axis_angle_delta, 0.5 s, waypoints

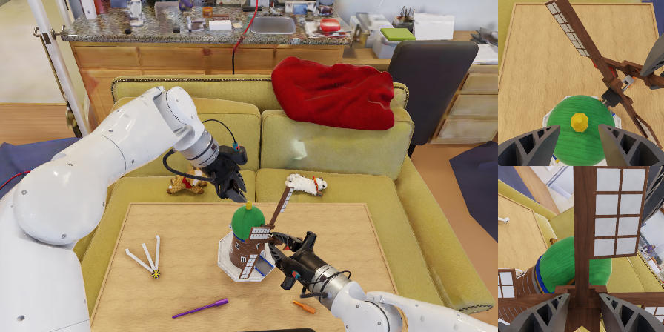R 444 -87 274, 80 55 -23, 51 -42 75, 26. L 541 -4 349, -2 -53 -85, -100 3 0, 29. Camera -36 18 979, 73 -5 -68, -5 -100 2

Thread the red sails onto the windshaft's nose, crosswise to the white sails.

right position: 0.7 0.6 -0.3; rotation: -0.14 0.34 -0.93 0.6; gripper: 0.0
left position: 0.0 0.0 0.0; rotation: 0.25 -0.53 0.81 0.1; gripper: 2.9
